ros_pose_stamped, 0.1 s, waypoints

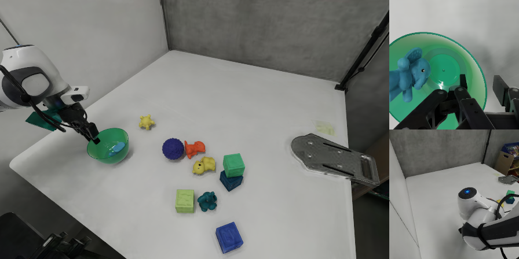R 490 306 81, -3 -17 -99, -1 99 -17, 39. Camera 294 -259 584, 60 34 -73, 45 -89 -4
pose: {position: {x: 0.4896, y: 0.3059, z: 0.0811}, orientation: {x: 0.003, y: -0.996, z: 0.085, w: 0.014}}
gripper: {position: 0.0392}

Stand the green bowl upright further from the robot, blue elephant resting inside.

pose: {position: {x: 0.4997, y: 0.3041, z: 0.0773}, orientation: {x: 0.003, y: -0.995, z: 0.104, w: 0.005}}
gripper: {position: 0.0390}
